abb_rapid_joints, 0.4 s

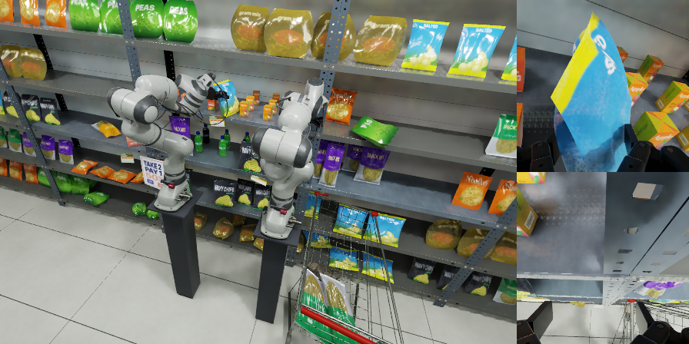R joints -3 -62 -7 -160 -3 127 -9, 356 -361 795, 49 -1 -87, 1 -100 2, 88. L joints -9 -51 -8 -161 -68 164 42, 451 187 860, 80 -42 -44, -26 -89 38, 66. Camera -1075 -414 1415, 81 18 -56, 26 -96 6
T_ROB_R: MoveAbsJ [-3.0,-62.2,-7.1,-160.0,-2.6,126.9,-9.4], vmax, fine, tool0;
T_ROB_R: g_MoveTo 88.2;
T_ROB_L: MoveAbsJ [-9.1,-51.3,-8.2,-161.1,-68.2,164.4,42.0], vmax, fine, tool0;
T_ROB_L: g_MoveTo 65.6;

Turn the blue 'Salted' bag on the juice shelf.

T_ROB_L: MoveAbsJ [-6.6,-52.3,-9.0,-159.7,-64.7,161.5,38.4], vmax, fine, tool0;
T_ROB_L: g_MoveTo 65.5;
